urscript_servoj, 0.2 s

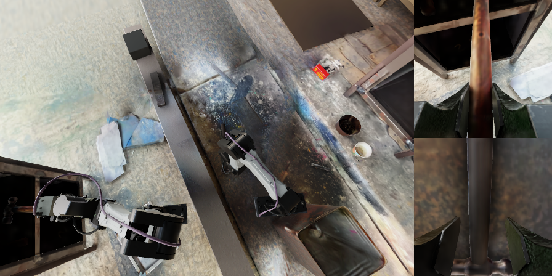R joints 36 170 56 54 21 24, 285 -101 83, 58 -2 -82, 8 -99 8, 60. L joints 73 63 21 19 -13 -4, 62 577 497, 5 92 -39, 100 -7 -3, 27. Camera 40 44 1271, 31 -1 -95, -9 -100 -1
servoj([0.6234, 2.9731, 0.9695, 0.9420, 0.3660, 0.4246]) # right
rq_move(79) # right
servoj([1.2790, 1.1055, 0.3699, 0.3269, -0.2186, -0.0661]) # left
rq_move(175) # left

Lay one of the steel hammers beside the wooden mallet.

servoj([0.6164, 3.0136, 1.0134, 0.9547, 0.3731, 0.4243]) # right
rq_move(78) # right
servoj([1.3136, 1.3252, 0.5217, 0.4584, -0.2335, -0.0740]) # left
rq_move(255) # left
